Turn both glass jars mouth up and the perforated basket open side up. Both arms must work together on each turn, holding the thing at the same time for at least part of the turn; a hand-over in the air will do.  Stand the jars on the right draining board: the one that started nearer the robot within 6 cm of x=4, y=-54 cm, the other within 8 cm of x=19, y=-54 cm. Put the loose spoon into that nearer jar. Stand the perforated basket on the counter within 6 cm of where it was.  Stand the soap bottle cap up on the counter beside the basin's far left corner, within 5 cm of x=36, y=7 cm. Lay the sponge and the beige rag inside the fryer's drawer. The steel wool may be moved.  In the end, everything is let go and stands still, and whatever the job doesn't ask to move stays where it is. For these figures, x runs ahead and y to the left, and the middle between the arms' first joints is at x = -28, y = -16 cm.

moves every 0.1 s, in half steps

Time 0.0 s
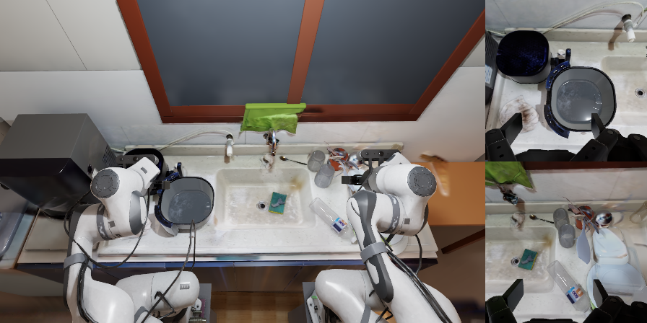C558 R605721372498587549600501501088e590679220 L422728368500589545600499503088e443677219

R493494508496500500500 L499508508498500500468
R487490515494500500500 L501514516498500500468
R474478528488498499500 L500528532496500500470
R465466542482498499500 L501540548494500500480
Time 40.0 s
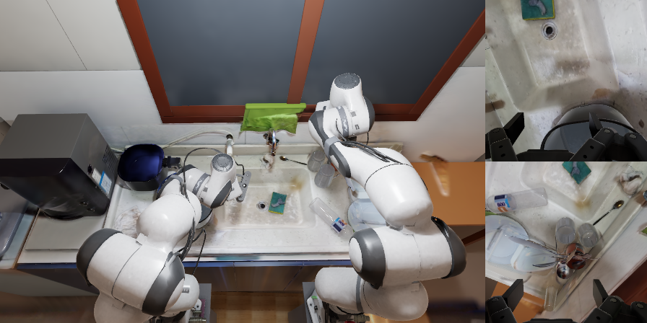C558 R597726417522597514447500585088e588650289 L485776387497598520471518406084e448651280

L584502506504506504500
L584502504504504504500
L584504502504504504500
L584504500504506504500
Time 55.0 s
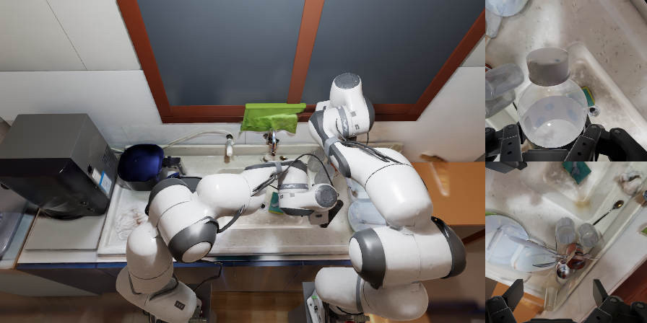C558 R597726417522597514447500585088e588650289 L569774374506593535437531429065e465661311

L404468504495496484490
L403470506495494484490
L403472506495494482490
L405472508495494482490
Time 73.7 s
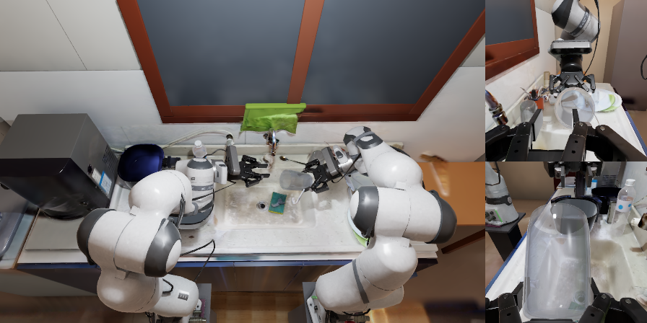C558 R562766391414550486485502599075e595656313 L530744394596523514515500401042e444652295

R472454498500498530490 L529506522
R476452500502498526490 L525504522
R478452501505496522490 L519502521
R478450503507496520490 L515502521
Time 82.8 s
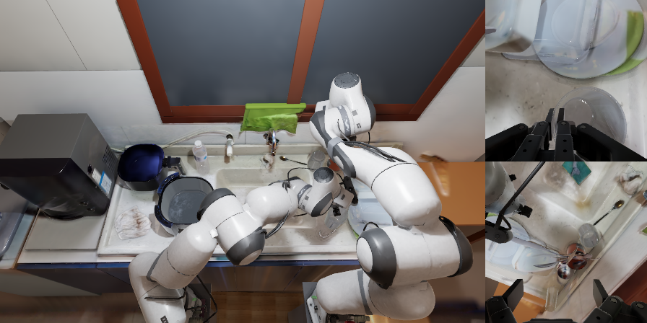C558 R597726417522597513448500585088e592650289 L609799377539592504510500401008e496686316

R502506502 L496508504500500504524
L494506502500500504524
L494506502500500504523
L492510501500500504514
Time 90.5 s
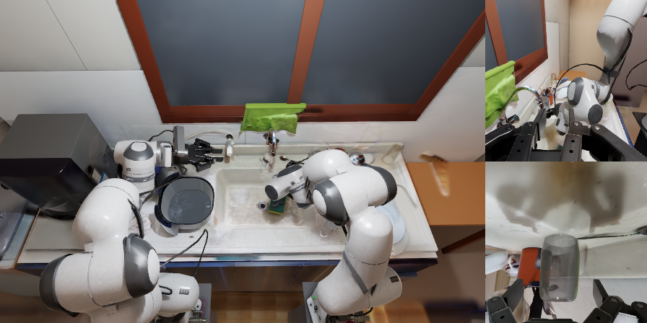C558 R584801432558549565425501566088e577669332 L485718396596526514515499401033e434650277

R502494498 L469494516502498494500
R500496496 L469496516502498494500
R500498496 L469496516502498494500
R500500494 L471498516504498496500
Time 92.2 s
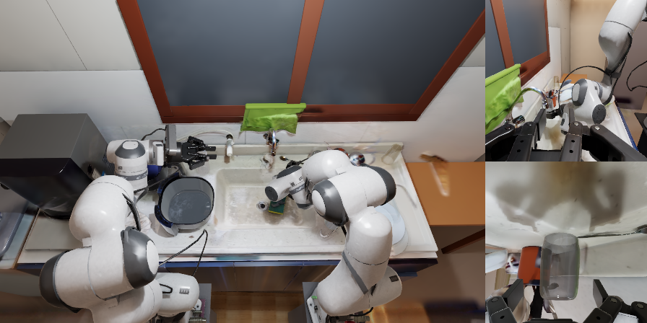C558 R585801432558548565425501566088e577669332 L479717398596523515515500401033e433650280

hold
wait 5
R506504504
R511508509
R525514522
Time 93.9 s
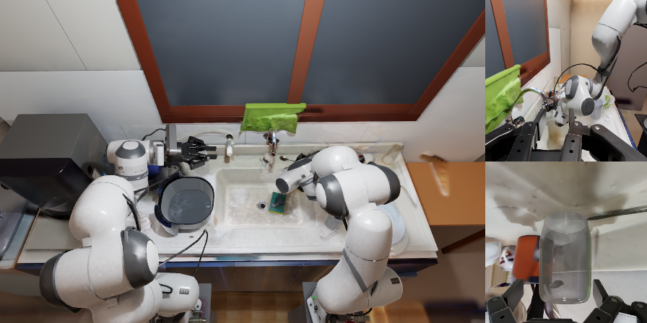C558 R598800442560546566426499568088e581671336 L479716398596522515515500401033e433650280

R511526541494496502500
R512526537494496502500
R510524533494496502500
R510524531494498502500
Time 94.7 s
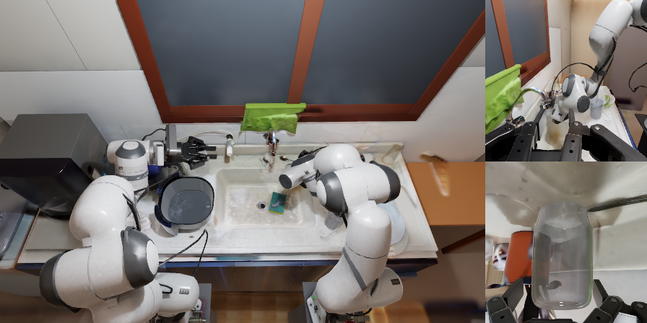C558 R601800447559546566426499567088e582673338 L479717398596522515515500401033e433650280

R501526520494496502500
R499524518494498502500
R499524518494498502500
R499520516494498502500
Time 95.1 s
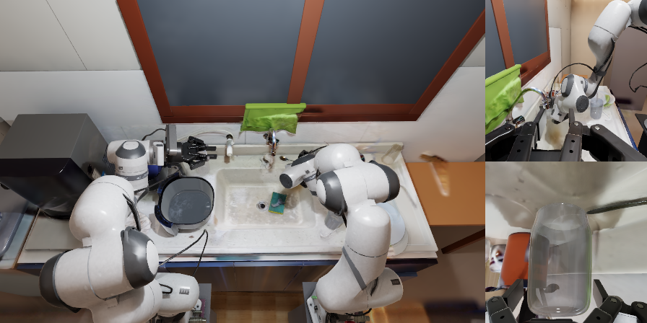C558 R601801448558547566425500566088e582674339 L479717398596522515515500401033e433650280

R501516512
R502510506498500500460
R500504502498500500460
R498498498500500500460
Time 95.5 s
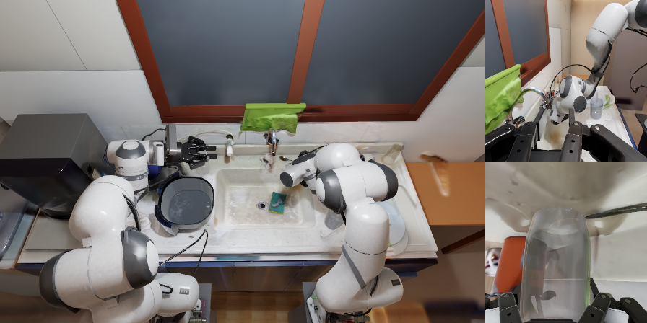C558 R601804450558549565425501566072e583675341 L479716398596522515515500401033e433650280

R498496496500500500460
R498496496500502500460
R498496496500502500460
R498496496500502500460
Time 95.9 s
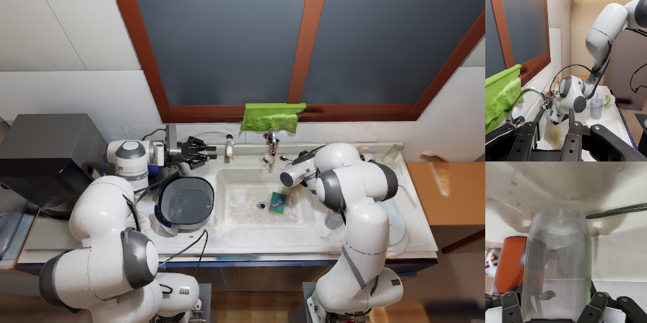C558 R601804450558549565425501566070e583676341 L479716398596522515515500401033e433650280

R498496496
R498496496
R498496496
R498496496
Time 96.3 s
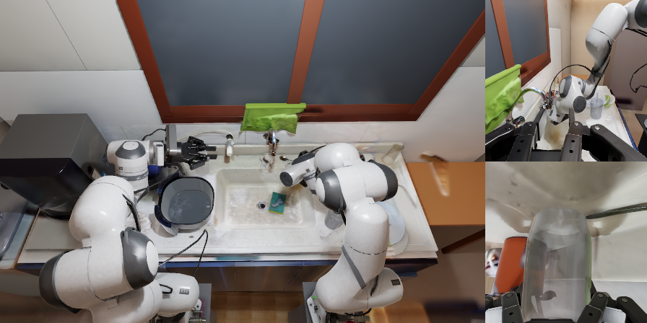C558 R601804450558549565425501567070e583676341 L479716398596522515515500401033e433650280

R498496496
R500496498
R500496498
R500496498
R500496498
R502496498
R502496498
R502496498
R502490498
R504484496
R504470496
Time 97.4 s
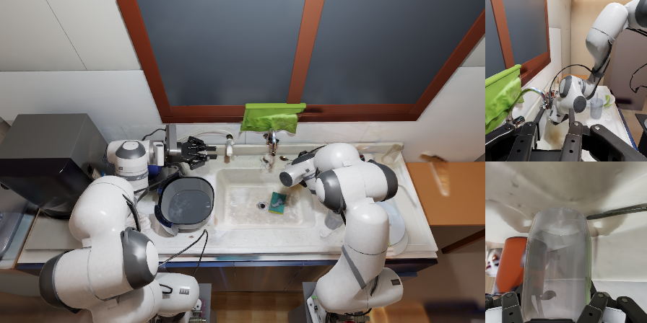C558 R601803449558549565425501567070e582675341 L479716398596522515515500401033e433650280

R504456496
R504460498
R504470498
R497482490
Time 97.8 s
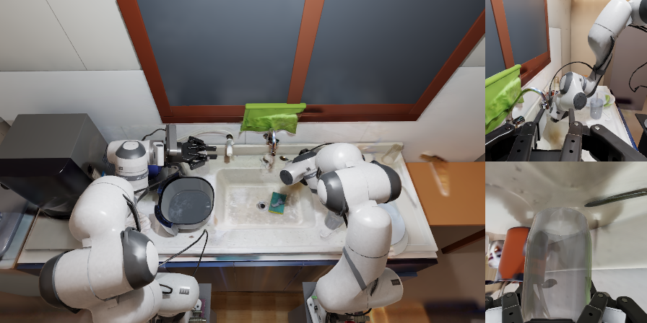C558 R601798449559548565425501567070e583673338 L479716398596522515515500401033e433650280

R489492481
R474494466
R461492455
R453486449
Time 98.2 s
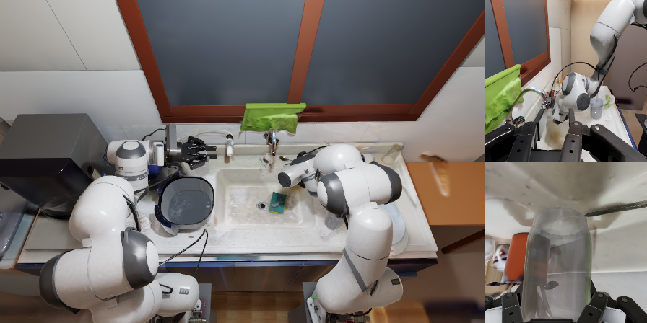C558 R598799446558550564425501566070e582671337 L479716398596522515515500401033e433650280

R452480445
R454476443
R456474443502502502490
R460468443499504508490
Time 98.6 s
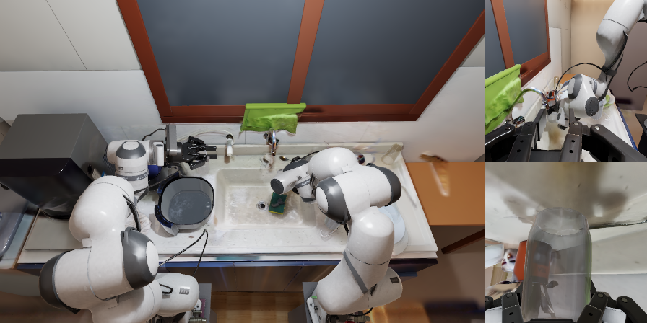C558 R589798436557551564425502566070e579668332 L479716398596522515515500401033e433650280

R462462445495504510490
R463452447489504515490
R461446449483504519490
R459438451476504526490
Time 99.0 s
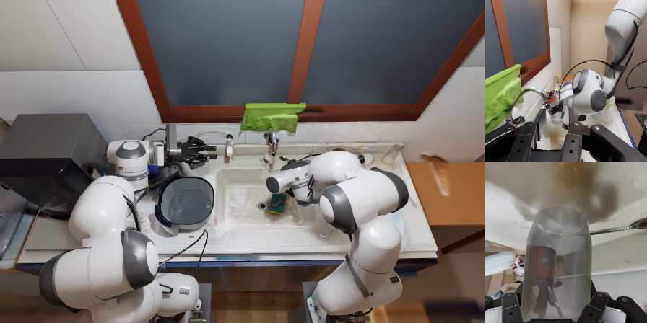C558 R582794428556560558427502569070e580662324 L479716398596522515515500401033e433650280

R459430451472504532490
R461428453470504536490
R465426454469504540490
R469430456469504540490
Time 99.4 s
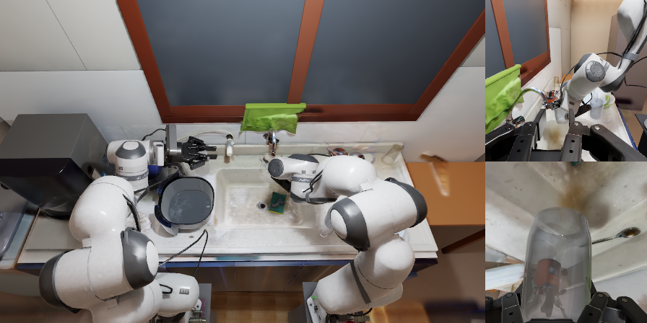C558 R576785420546578543430502572070e583656312 L479716398596522515515500401033e433650280

R471434458471506542490
R474444462473506542490
R476450466477506545490
R480458471479508545490 L508506501500500500510
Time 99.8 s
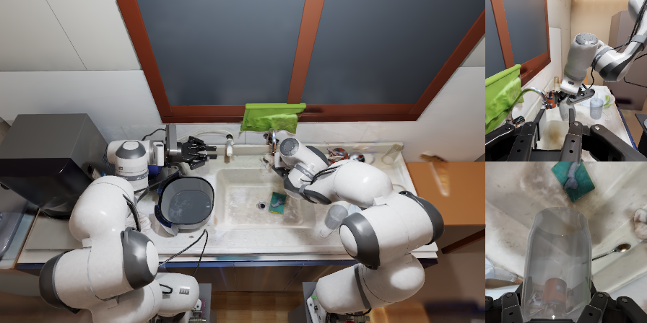C558 R571777412529592526434499576070e586652302 L479716398596522515515500401034e433650280

R486462475481508545490 L518512499500500500510
R491466477483510545490 L538524497500500500507
R497468478483512545490 L552534495
R502468476481514545490 L563542492
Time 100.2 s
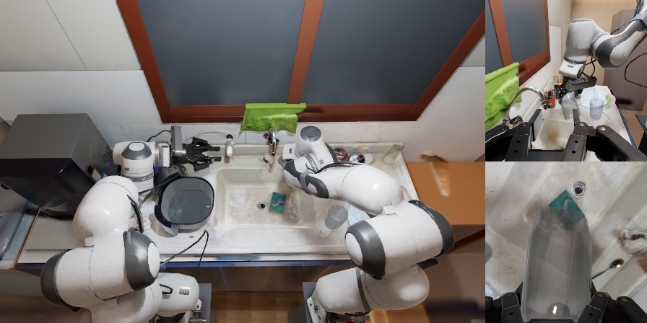C558 R567773407506599515440492580070e588651296 L484719398596523515516499401043e434650280

R502468476481514545490 L567546492
R499466478481514545490 L567546492
R497466480479514545490 L565548494
R495464482479514545490 L564548496
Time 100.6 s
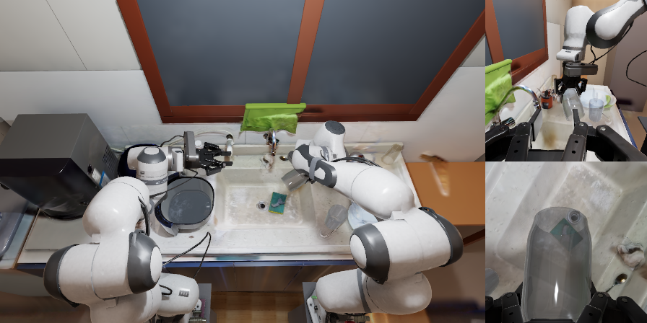C558 R566770401483598503449488585070e590651293 L494725396596523515516498401043e435650281

R495462486479514545490 L562548498
R497462488479514545490 L564548498
R497462488479514545490 L566548500
R499462490479516545490 L568546502
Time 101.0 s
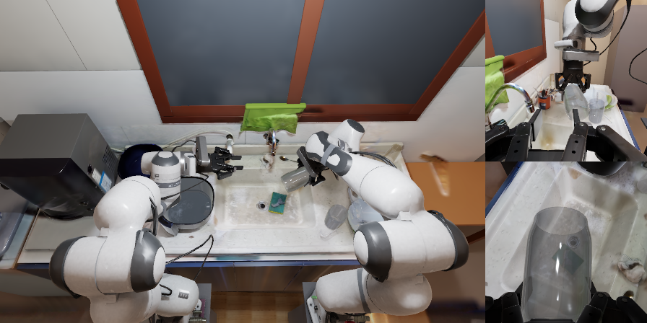C558 R564765396460591494459487590070e592651293 L504731395596523515516498401043e437650283

R499462490479516547490 L568544502
R501466492479516547490 L568542504
R501468492479514547490 L570540505
R500478498477514547490 L570540507
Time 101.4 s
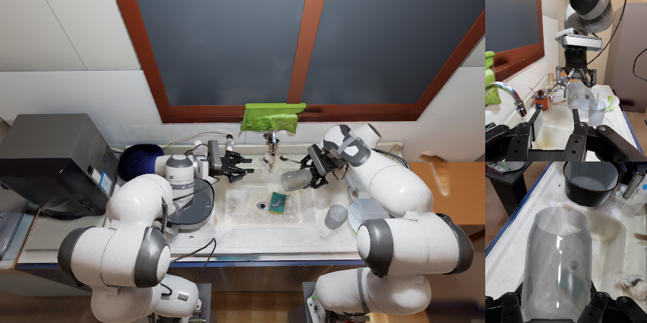C558 R562760390438578489469488594070e594651293 L515736395596523515516498401043e439650287

R498484504477514547490 L572538507
R497496512477514543490 L567536510
R499504518480512537490 L561532512
R503508522482510531490 L553526516
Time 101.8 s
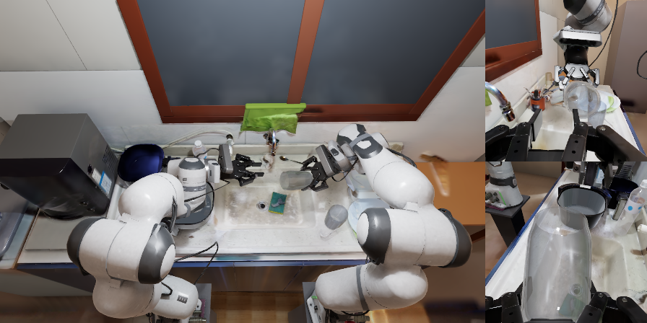C558 R560758388424563487477492597070e595652298 L523740394596523515516498401043e441651290

R506506524487506521490 L537518516
R508504525489506519490 L531516518
R508502525491506517490 L527514518
R509502523491506515490 L527514516
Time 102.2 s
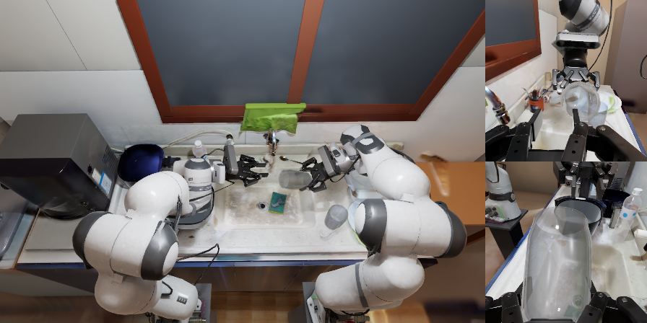C558 R558759389417553487481495598070e595653304 L528742394596523515516498401043e443651293

R511502521491504515490 L527514514
R511504519491504513490 L527514514
R511504521491504513490 L527514514
R511504521491504513490 L527514514
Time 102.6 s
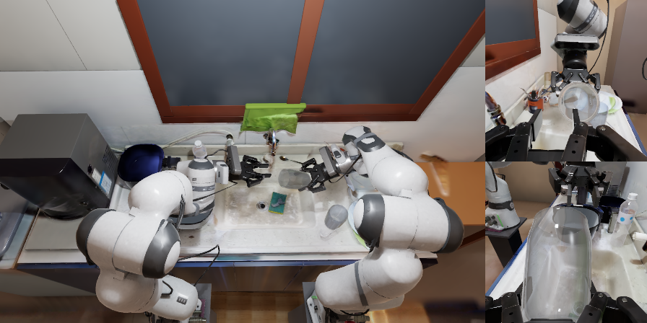C558 R557760389414548487483497598070e596654306 L530743394596523515516498401043e443651294

R513504519493502512490 L521512513
R515502519495502508490 L515510515
R517502519496502506490 L511508515
R517500519 L509506515
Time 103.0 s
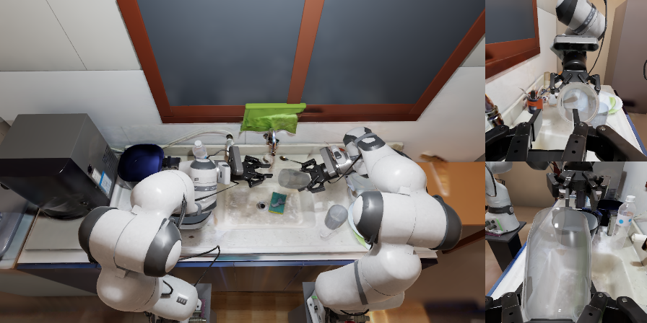C558 R557760389412545487484498599070e596654309 L532744394596523515516498401043e444652295

R517498517 L507506513
R515500517 L507506513
R509502513 L507506511
R504504506 L505506508
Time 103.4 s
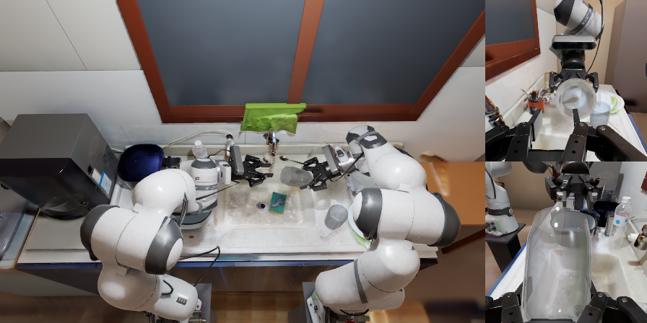C558 R559760391411543487485499599070e596655311 L533745396596523515516500401043e444652296

L504504506
hold
R496498498
R496496498 L498496498
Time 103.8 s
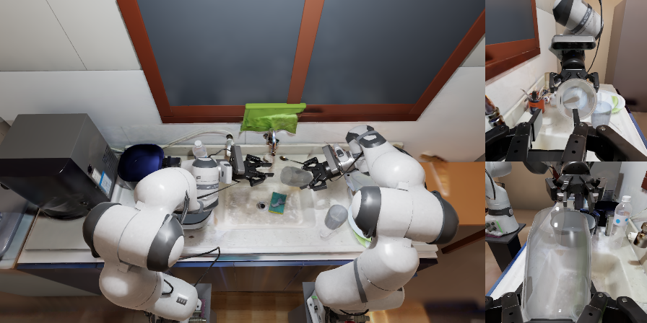C558 R559760392411543486485499599070e596656312 L533745396596523515515500401043e445652298

R496496498 L496496498
R498496498 L496496498
R498496498 L496496498
R498496498 L498496498
R498496498 L498496496
R498496498 L498496496
R498498498 L508498499
R498498496 L518500501
R498500496 L536504504
R498502496 L549508511
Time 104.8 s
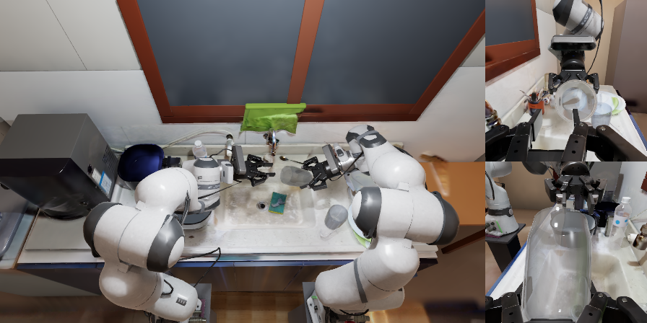C558 R559760392411543487484499599070e596656312 L535745396596522515515500401043e445652298

R498502496 L561514514
R498502496 L563522516
R500502496 L553524516
L545524517
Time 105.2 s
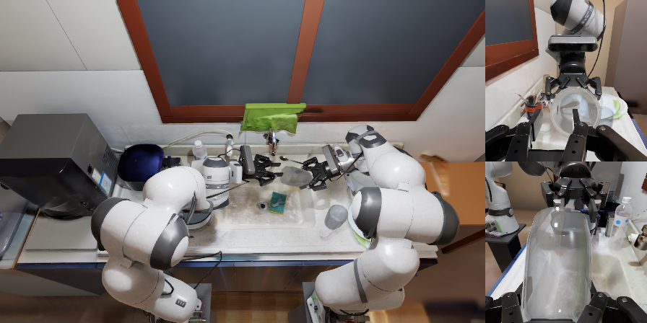C558 R559760391411543486484499599070e596656312 L543745397596522515515500401043e448653300

L537522516
L533518516
L529518514
L523516512
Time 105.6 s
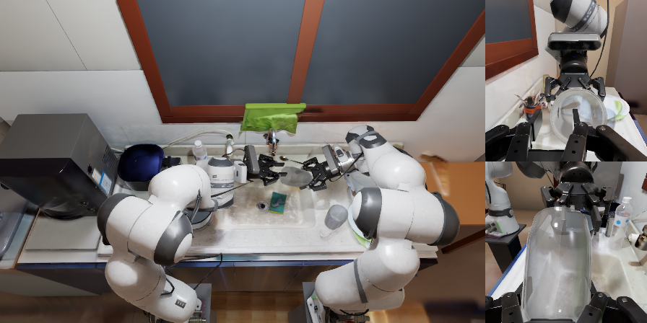C558 R559760391411543486485499599070e596655311 L547747398596522515515500401043e449654303

L523514512
L523514512
L525514512
L521514509
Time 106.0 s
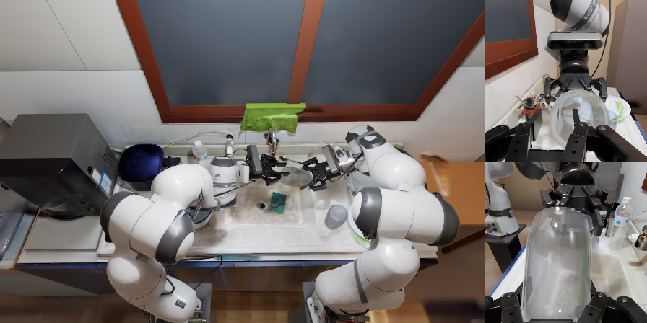C558 R559760391411543486485499599070e596655311 L549747398596522515515500401043e450655304

L517514509
L511512509
L509512509
L507510509
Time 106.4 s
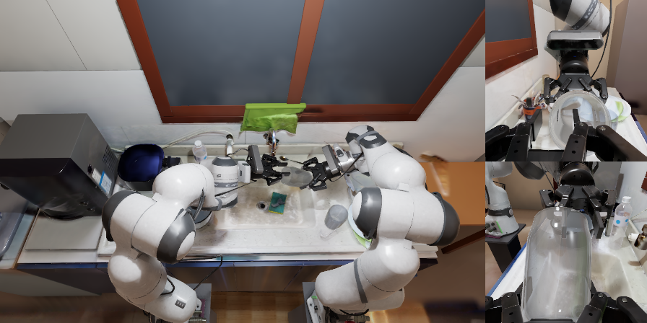C558 R559760391411543487485499599070e596655311 L550747398596522515515500401043e451655305

L507510509500500502460
L508510507500500500460
L506506506500500500461
L502504504500500500471
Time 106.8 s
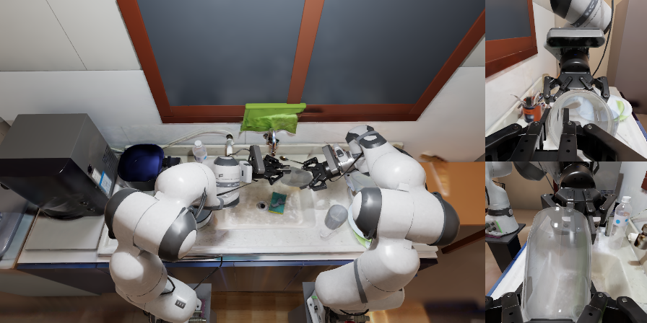C558 R559760391411543487485499599070e596655311 L552749399596523515515500401015e452655306

L498502504500500500480
L498498498500500500490
L498498496500500500491
L498498496500500500491
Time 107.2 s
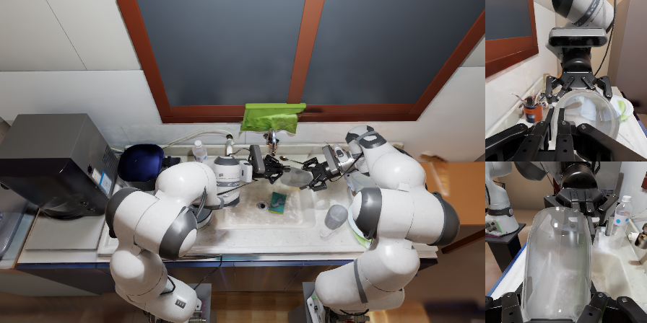C558 R559760391411544487485499599070e596655311 L552749400596523515516500401009e452656307

L498498496500500500491
L498498496
L498498496
L498498496
L498498496
L498498496
L498498496
L498498496
L498498496
R500498502500498500518 L498498496
R500498502500498500518 L498498496
R500498502500500500518 L498498496
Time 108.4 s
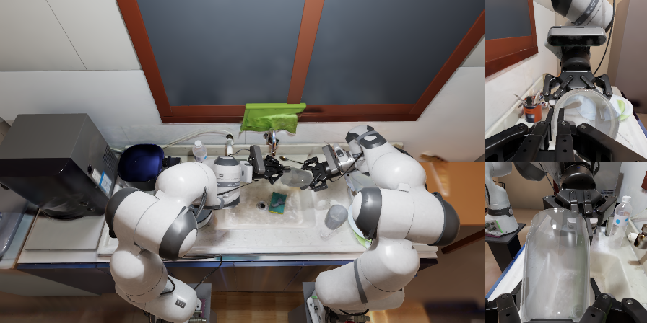C558 R559760391411544487485499599077e596655311 L552749399596523515515500401008e452656307

R500500500500500500511 L496496500
R510500499 L498492504
R520496499 L498490504
R540486503 L498490504
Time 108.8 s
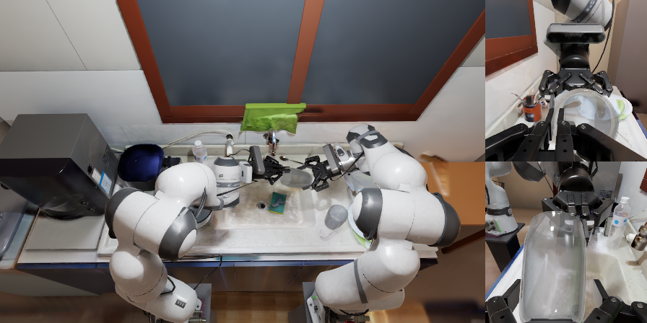C558 R560759392411544487485498599088e597655311 L551749399596523515516500401008e451655306

R558476504 L500494504
R568470508498498498500
R571468513
R563468518499498492500 L508506503498498506492
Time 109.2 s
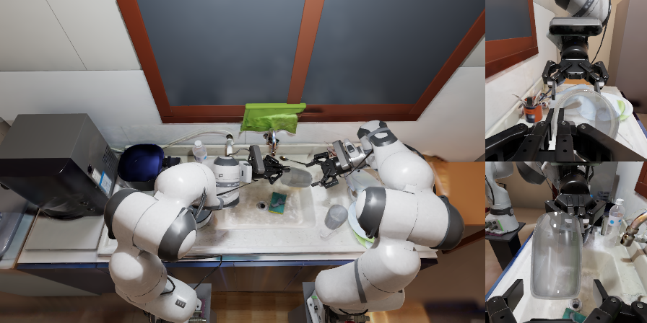C558 R569754394411545488486497599088e598655310 L551749399596523515516500401008e451655306

R557468524499496488500 L518512505495496514492
R546468533499496480500 L536522506490494527492
R540466539500496476500 L556526508487494539492
R533462546502496472500 L570526509485494545492
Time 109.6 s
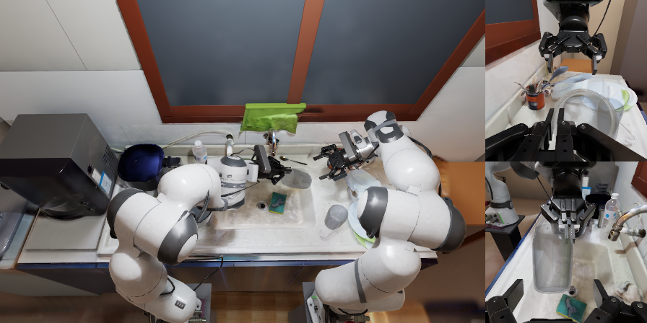C558 R576749398415551489485498599088e599655310 L553752400592534518519500402008e453655305

R529462552502496468500 L575526513485492549492
R526466556502496464500 L575532519485490549492
R524470562505498462500 L575542525485490549492
R524472566505498460500 L576550531485490545492
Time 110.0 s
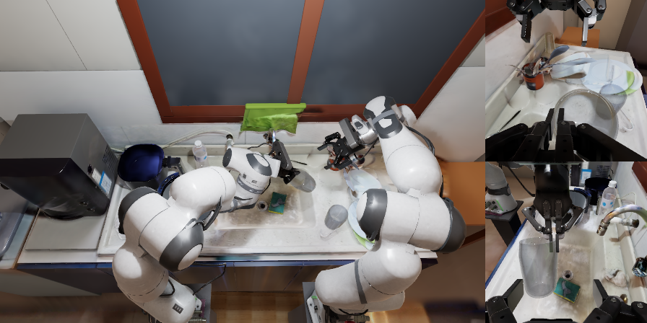C558 R581741406425566489483498599088e598655308 L562755399577561518524498403008e458656304

R524474566505498460500 L576558535487490543492
R523474570505498460500 L576562535487490539492
R521476572507500460500 L574564535490490535492
R519478575507500460500 L572566533492490530492
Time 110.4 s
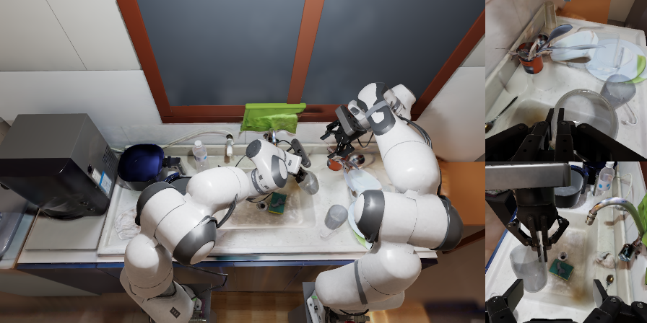C558 R584734414439579490482498598088e596655309 L571762401563576516528497404008e465660309

R519480579507498458500 L570568533494492528492
R517484583507498458500 L570570531494494524492
R514486587505498456500 L570572527495494522492
R514488591505498456500 L571574525495496520492
